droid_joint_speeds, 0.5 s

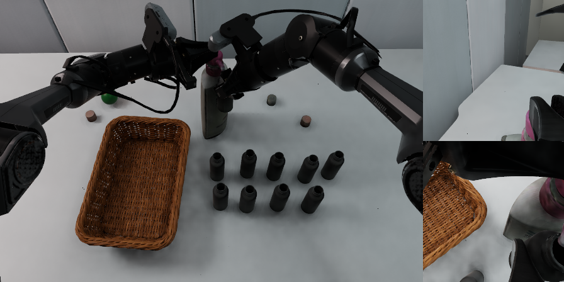R joints 24 119 -101 25 47 -34, 459 -21 198, 34 52 -79, 72 -68 -14, 30. L joints -14 127 -93 69 -59 -55, 502 10 249, 43 -90 -11, -90 -43 2, 9. Camera 3 2 696, 55 1 -84, 0 -100 -1

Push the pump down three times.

[0.00, 0.00, 0.00, 0.00, 0.00, 0.00, 0.80, 0.00, -0.08, -0.10, 0.01, -0.04, -0.08, 0.91]
